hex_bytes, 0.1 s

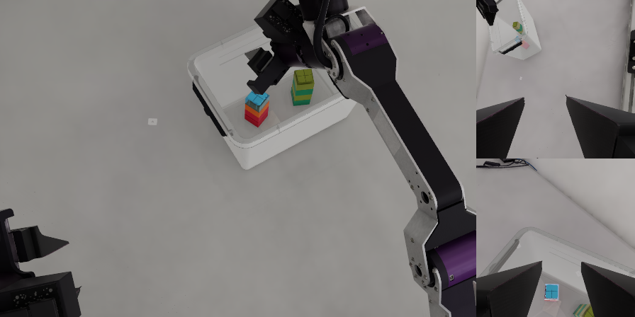R 33 712 499, -50 70 51, 61 -13 78, 46. L -186 594 128, 27 82 50, 21 46 -86, 50. Camera 946, 0 92 40, 100 0 0

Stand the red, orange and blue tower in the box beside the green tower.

8487AB71A7EA8257FE7B18008008008008008006FA
